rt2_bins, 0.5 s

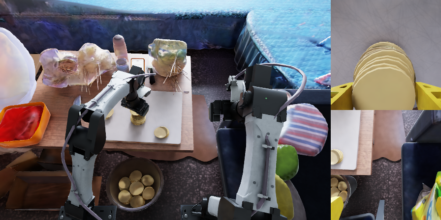R 272 -276 326, 45 -2 -89, -1 -100 2, 94. L 437 65 102, 14 -8 -99, -50 -87 0, 58. Camera -85 -40 880, 56 -3 -83, -1 -100 3

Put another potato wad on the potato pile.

0 128 128 128 128 128 128 0 130 129 133 126 126 127 26
